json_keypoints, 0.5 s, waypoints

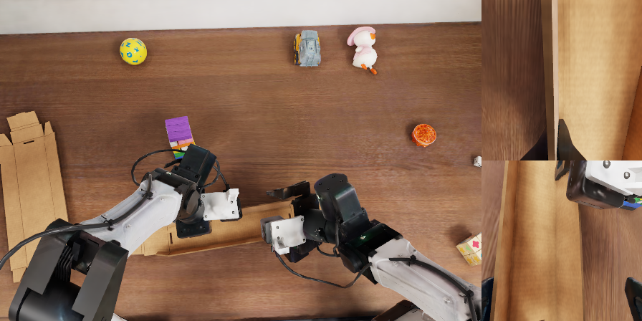R 232 -48 72, 33 66 -67, 85 10 51, 99. L 246 110 17, 4 -12 -99, -99 -13 -3, 2. Camera 33 30 896, 37 -1 -93, -3 -100 0
{"right": {"points": [192.5, -127.3, 153.4, 180.8, -54.0, 41.8, 282.6, -41.9, 103.0]}, "left": {"points": [241.2, 125.1, 135.5, 235.1, 109.0, 16.2, 257.3, 111.9, 16.8]}}

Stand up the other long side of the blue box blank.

{"right": {"points": [215.8, -124.6, 150.4, 188.8, -53.5, 40.0, 297.8, -39.8, 86.8]}, "left": {"points": [226.1, 128.6, 118.7, 214.1, 118.9, -0.7, 234.0, 121.6, -1.2]}}
